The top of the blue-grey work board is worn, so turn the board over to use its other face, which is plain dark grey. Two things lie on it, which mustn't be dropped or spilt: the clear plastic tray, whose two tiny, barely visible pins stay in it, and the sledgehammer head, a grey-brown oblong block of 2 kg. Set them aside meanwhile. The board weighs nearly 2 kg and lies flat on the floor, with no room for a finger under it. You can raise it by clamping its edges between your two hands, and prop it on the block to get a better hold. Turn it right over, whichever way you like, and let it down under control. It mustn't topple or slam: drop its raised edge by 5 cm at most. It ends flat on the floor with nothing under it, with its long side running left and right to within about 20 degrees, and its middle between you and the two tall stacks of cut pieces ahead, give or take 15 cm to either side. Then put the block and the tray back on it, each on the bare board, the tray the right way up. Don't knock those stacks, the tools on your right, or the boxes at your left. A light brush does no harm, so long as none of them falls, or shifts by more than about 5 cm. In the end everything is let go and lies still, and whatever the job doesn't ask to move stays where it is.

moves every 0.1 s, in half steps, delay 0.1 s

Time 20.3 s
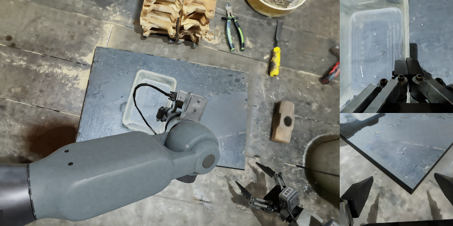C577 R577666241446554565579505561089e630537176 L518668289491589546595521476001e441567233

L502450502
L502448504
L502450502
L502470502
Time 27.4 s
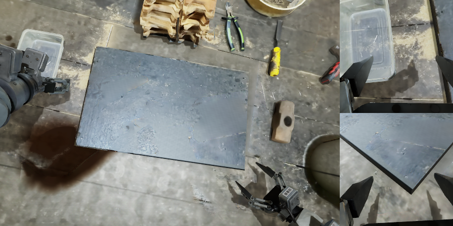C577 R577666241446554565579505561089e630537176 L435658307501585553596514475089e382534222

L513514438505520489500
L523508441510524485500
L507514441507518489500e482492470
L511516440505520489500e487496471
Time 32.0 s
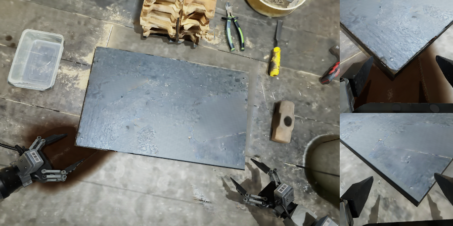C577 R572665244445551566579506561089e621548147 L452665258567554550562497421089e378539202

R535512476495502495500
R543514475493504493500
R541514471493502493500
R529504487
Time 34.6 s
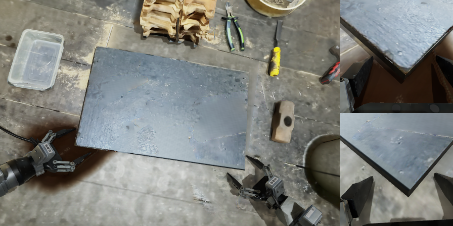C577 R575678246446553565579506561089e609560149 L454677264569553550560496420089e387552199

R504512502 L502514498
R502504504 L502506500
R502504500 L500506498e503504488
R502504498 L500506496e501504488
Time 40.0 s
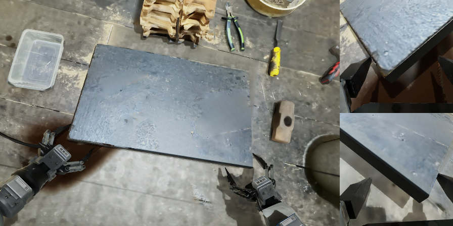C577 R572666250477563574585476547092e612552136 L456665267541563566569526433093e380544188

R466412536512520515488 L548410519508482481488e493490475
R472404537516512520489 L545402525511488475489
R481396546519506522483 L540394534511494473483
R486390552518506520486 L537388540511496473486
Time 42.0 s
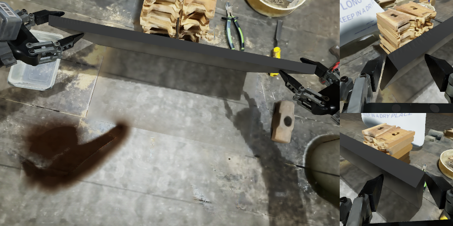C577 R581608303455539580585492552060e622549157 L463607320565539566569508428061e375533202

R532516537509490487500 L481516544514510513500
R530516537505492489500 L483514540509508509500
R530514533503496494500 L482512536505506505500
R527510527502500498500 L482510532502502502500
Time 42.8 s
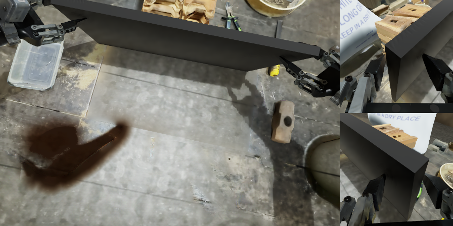C577 R582610312449537578578482560054e620552168 L465609329570536562559520422054e381540209

R504504504 L500506500
R504504504498504500493 L498504500500498502493
R502506504498504500493 L502506500500498502493
R502506504498504500480 L502506498498498500479
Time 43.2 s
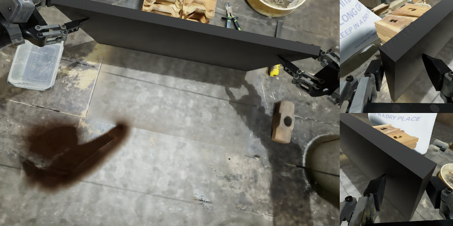C577 R581610313449537578578481560053e620552168 L466609329569537562559521422053e381540209

R504506502500502500480 L502506498498498500479
R504504502500502500480 L502504498498500500479
R504504502 L502504498
R504504502 L502504498e504508496
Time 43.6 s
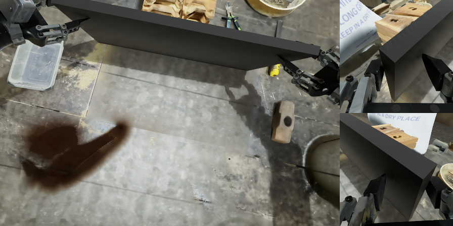C577 R581610313449537578578481560053e620552168 L466609329569537562560521422053e381540209

R504504502 L502504496e503508494
R504504502 L502504496
R504504502 L502504498
R504504502 L502504498
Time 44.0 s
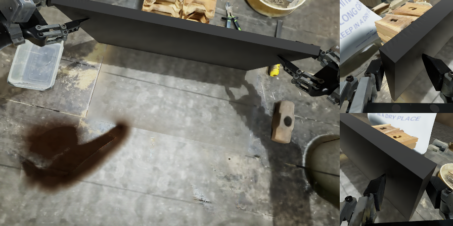C577 R581610313449537578578481560053e620552168 L466609329569537562559521422053e381541208

R504504502 L502504498
R504504502 L502504498
R504504502 L502504498
R504504502 L502504498
R504504502 L502504498
R504504502 L502504498
R504504502 L502504498
R504504502 L502504498
R504504502 L502504498
R502498502 L502498498
R502492502 L504490498
R498478502 L507476495
R494464503 L512462497
R489452493500502502490 L513452486500500496490
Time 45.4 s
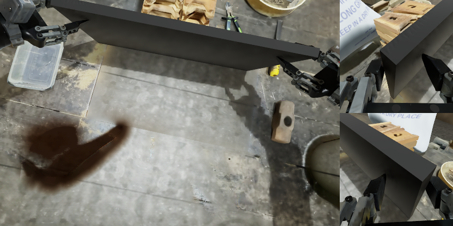C577 R581610311450539577578482560052e621551166 L466609328568540562559520422053e380539207

R486442485500502502490 L516442478500500496490
R482452468496500504490 L511452458496500496490
R480462452495500505490 L509460443494500497490
R479472440493500505490 L508470431491502495490
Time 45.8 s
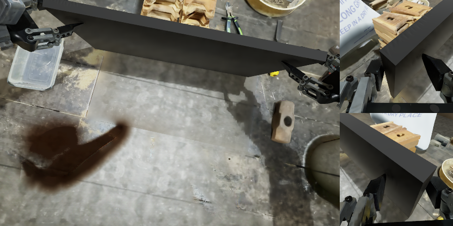C577 R580605305451543576579485560053e624546161 L464604321567543561560517422053e375532205

R479472438493498505490 L508472429491502495490
R482472450495498505490 L511470440494502497490
R482472450495500505490 L511468440494502497490
R479472442493500505490 L509468435494502497490
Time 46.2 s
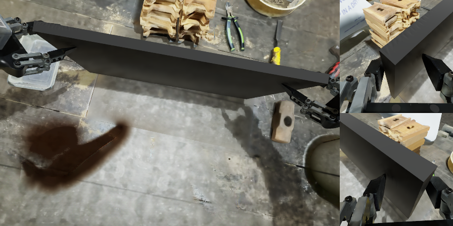C577 R578604292450549572579490561053e629538152 L462604308566549557560511421053e369519201

R479476442493500505490 L508474433494502497490
R479478442493500505490 L508476433491502495490e489418509
R479476440493498505490 L508476431491502495490
R481478442493498505490 L510478432492502497490
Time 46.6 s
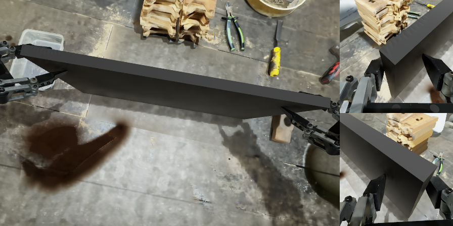C577 R575604278449553568579497562053e633528146 L460603294565554553561505421053e367502203

R481480442493500505490 L510478432492502497490
R479482438493500505490 L508480429490502497490
R479482442493498505490 L508484431490500497490
R479482442492498503490 L508484431490500497490
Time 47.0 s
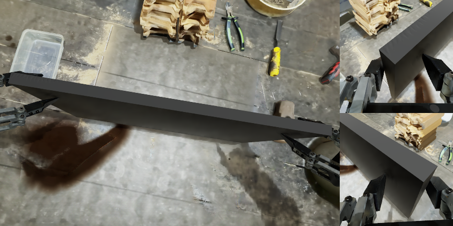C577 R573603264448558563579503562053e637513143 L458602280564559549561500421053e368484209

R479482440490498503490 L508484429489500495490
R477486444491500505490 L507486435491502495490
R480488446493500505490 L507488439492502497490
R480486452495500505490 L507488443492500497490
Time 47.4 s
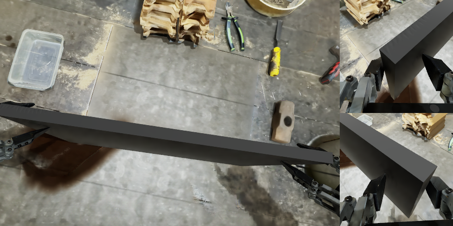C577 R571603251448562558578509562053e640496146 L455602267564563545561494421053e372473214

R482488464494498503490 L508490451492500497490
R487494473 L508496463494500497490
R492498481498500504490 L507498475
R494502483 L506500479498502496490
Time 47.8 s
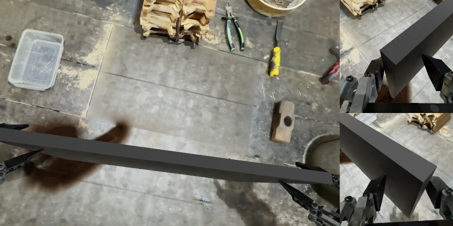C577 R570604243447565555578512562053e641485152 L454603258563566542562490422053e373469216

R495496493 L507496487
R496498502 L507498495e492510487
R497502506502500502490 L508502499e488516483
R498506504 L508506501
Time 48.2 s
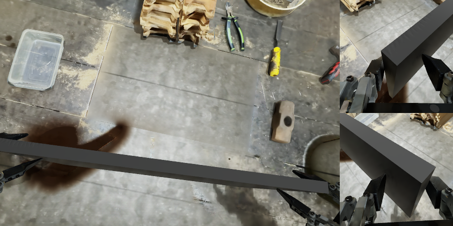C577 R569606240446565554578514561053e641485152 L453605254563566540561489422053e373470215

R499502506 L508502501
R499502508 L508502503
R499504508 L508506503
R501502508 L510502503
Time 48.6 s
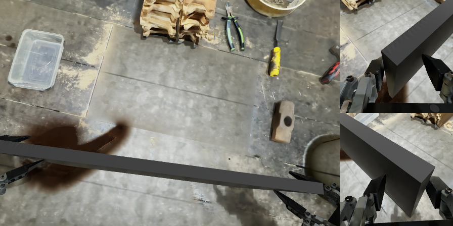C577 R569608239446564554578514562053e641488151 L453607254564566541561489422053e372473214

L510500499
L509500495
L509500495
L507500495
L507500495
L509500495
L509500495
L507500495
L507498495
L507500493
L507500493
L507500495
R494506501498500500514 L513504494498502498514
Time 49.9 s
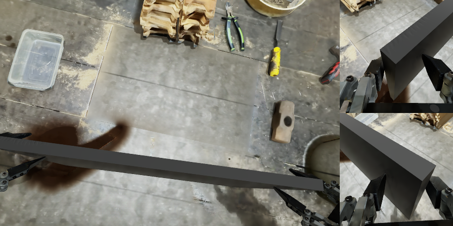C577 R569608240446564555578513561053e641490149 L453607255564565541561489422053e371474213

R490510503498500500514 L517508494498502498514
R493510511498500500513 L517508504498500498513
R512508531498504498505 L501510524498498500505
R522510548496508500500 L495512545496494500500
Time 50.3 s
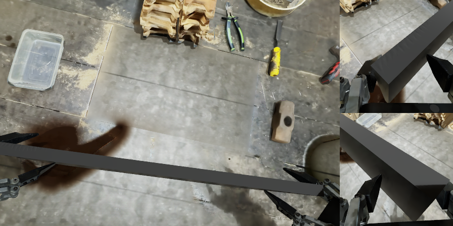C577 R565609241444563553577516562066e640496146 L457607255566564540561486422066e370478212

R522512554495512505500 L496514553494490499500
R524518566493516507506 L499518564493488495505
R523522574493518509505 L502522570491486493500
R523528576491518509507 L503526574489484493506
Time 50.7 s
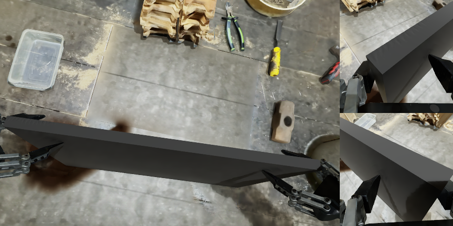C577 R566611251444563555580523556071e637511141 L459610265566563541565479427072e368486208

R523532574491516509500 L503530574489486493500
R521530560491514507500 L501526560491488495500
R521534556491512507500 L499530559489488495500
R519542560489512507500 L501536562487488495500
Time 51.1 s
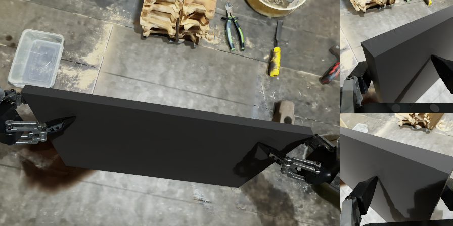C577 R567616266445562556583532546078e631531144 L462615279565563542570469436078e367505202

R517540556489512507500 L501534558489490495500
R514542553489512507500 L501536558489490495500
R513544557487512508500 L503540562489490495500
R512542551489510507500e486534552 L502536556489490495500
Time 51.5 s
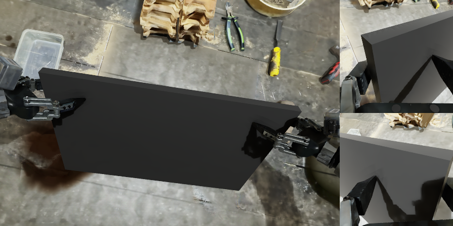C577 R569623275446563556584539538080e626542150 L463622288565564541573462443080e370520200

R512544549489510507514e488526556 L502540552487490495514
R510550551487510508500 L504546554487490495500
R511548547487510508496 L502544548488490497496
R519552544487510508489 L493550547488490499489
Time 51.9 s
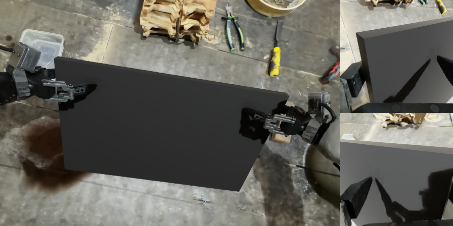C577 R568631285445564554583546530091e622549161 L466630298565565539575455451091e376535203

R519558544485510508490e485516564 L493556547486490498490
R511552539487510506500e491508561 L501550540485492496500
R508554535487508506500 L502554536485492496500
R508560537487510508500 L502560536485492496500
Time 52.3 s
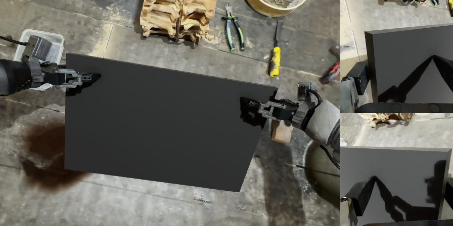C577 R571642292446566551583552521083e619553172 L466641306564568537577450460083e384545208

R508554533487510508500 L501554530486492498500
R507556529487510508500e477508561 L501558526486492498500
R507562529485510508500e474506569 L501564526483492496500
R507554523489508505500 L501556522485492496500
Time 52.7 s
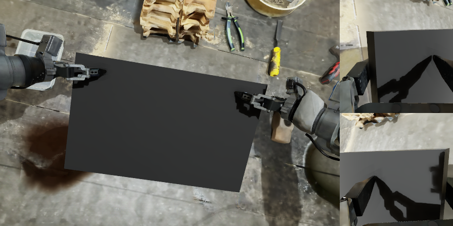C577 R571654298446568548581557511083e613556183 L467652312563570534578445469083e393552214

R507552521489508507495 L498554516487492495500
R505556522489510509505 L498560516485490496500
R504554520489510507500 L497560512486490498495e545514541
R504544516491510507500 L499552508488492497495e538508536
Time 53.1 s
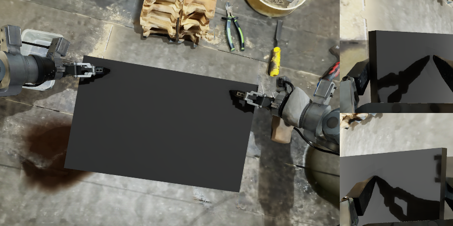C577 R572665301445570546580561502082e606559194 L467663316563571531578441478082e402557221

R503528512493508507505 L498536502492494497495
R503518510495506505500e482494534 L500526502494494497500
R509508507498504504509e493490527 L490514499
R519502506 L482508500
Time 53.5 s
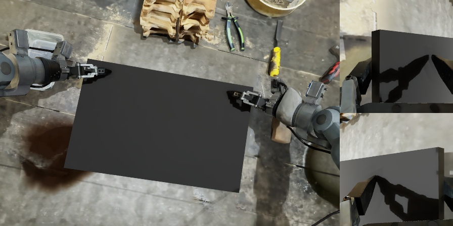C577 R573672302445571545578563496080e600559201 L467670318563572530577439484079e408559226

R527500505 L474506501500500500504
R537502504 L466508504
R536496500 L464502506
R532490500 L464496506
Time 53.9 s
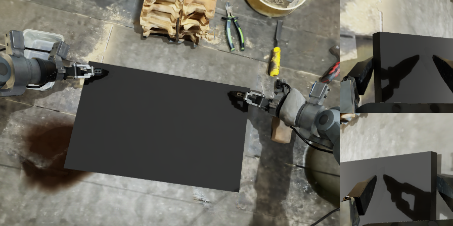C577 R576672302444570545577564497080e600558204 L464671317564571530577438483082e408558227

R526480501500504496500 L473478507501498506500e463476494
R518470502499504492500 L479464507501496512500e446470484
R512446499496504484500 L486444498503500524500
R511430495495506478500 L487432489501500530500
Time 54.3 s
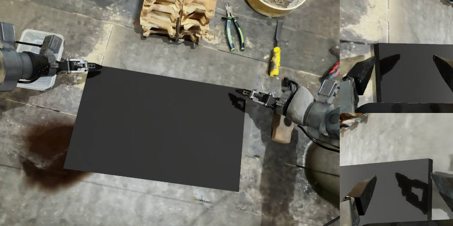C577 R580668303449573545580560495080e606556199 L459666319558575532581444485083e402554226

R521426488499506476507e575460433 L481432492506500532463
R529438474497506474507e566454446 L477450491508500533463
R551474450495504470505 L464478484504498534473
R552490446495504474500 L460490487503498530491e474468501
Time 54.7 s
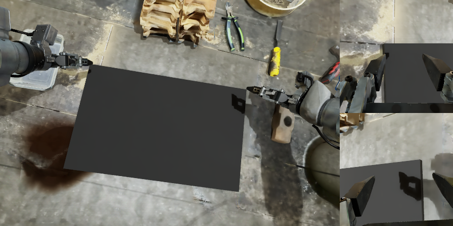C577 R586655299467582546590542490086e619549186 L454655318536586537593468484047e391547220

R547504454496504482500 L463498490503498522500e479468510
R554500460496506482500e532464478 L455502491503498526500
R565502454495508478500e536458478 L448504490503498530500
R561504455495504478500 L457502491503498524500
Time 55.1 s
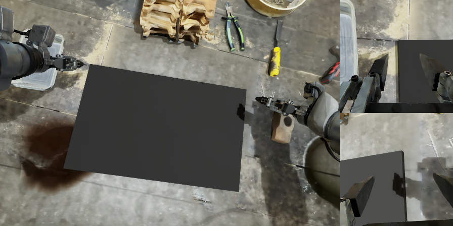C577 R594655291478586546594532486086e624545180 L449654317522589539597483484046e388544220

R551504458496504480500 L454504489503498522500
R553504456496506480500 L451504492503496524500e493482509
R555506455496506482500 L455506491501496524500e493482513
R539504471497504488500e515476494 L467502496500500516500
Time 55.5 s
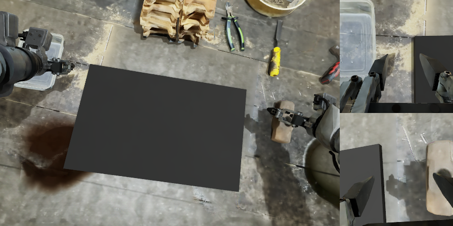C577 R603655283491589545597518483086e628540175 L441654316506591542599500486046e387542221

R535504476497504488500e514476500 L471502495501500512500
R538502479497504488500 L465504496502498514500
R536504478497504490500 L467504494502498514500
R534502480497504490500 L473504495499498512500e497488510
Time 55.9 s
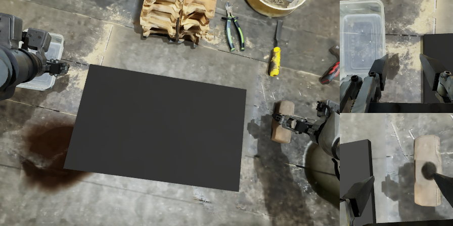C577 R607655279497590544597512481086e630537174 L438654316500590543599507486046e387541222

R532504480497504490500 L475506495499498510500e497486512
R530504482497502492500 L472502499501498510500
R530504482497502492500e508484501 L470502497501498510500
R532504482497504492500e508484501 L473502497501498510500
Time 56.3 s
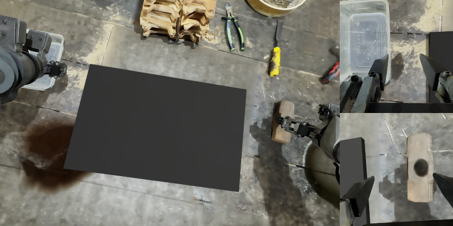C577 R609655277501590543598509481086e631536173 L437654315496590544598511486046e387540224

R529502487497504494500 L475502497499498508500
R523502491 L481504496e497490506
R522502495 L481504496e497488506
R520502496 L478502501
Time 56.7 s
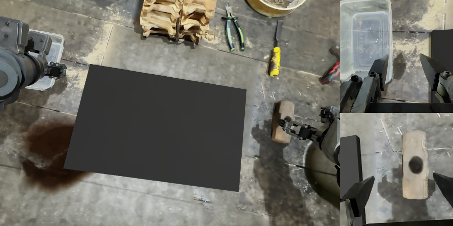C577 R610655276502590543598507480086e632535173 L436654315493590544598514486046e387540224

R520502496 L480502500
R516500496 L482502500
R512500499 L482502500
R506500499 L484502500
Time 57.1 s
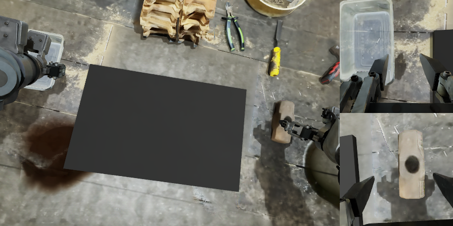C577 R613656275504591542598506479086e632535173 L435654315493590544598515487046e387539225

L490502499
L494500499
hold
hold
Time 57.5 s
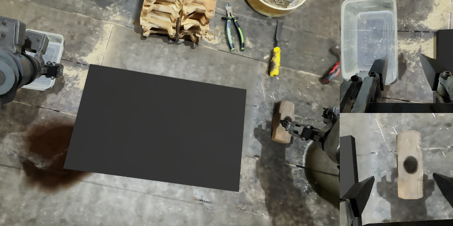C577 R613656275504591542598505479086e632534173 L434654315492590543598515487046e387539225

hold
hold
R506508499500500496500 L499510506502500502500
R512516497499502494500 L495520513
R514540502499502494500 L489542523501500506500
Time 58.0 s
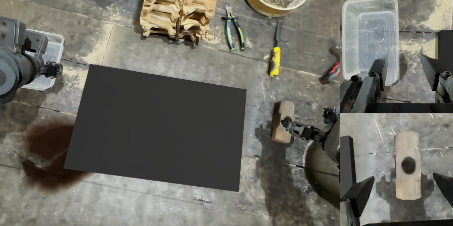C577 R614656275506590542598504478086e631535174 L433655315491589544598516487046e388540225

R517562508497502494500 L480556535501500510500
R513546505 L487538526501500508500
R512542513 L483538524
R509550525 L486548534502500504500
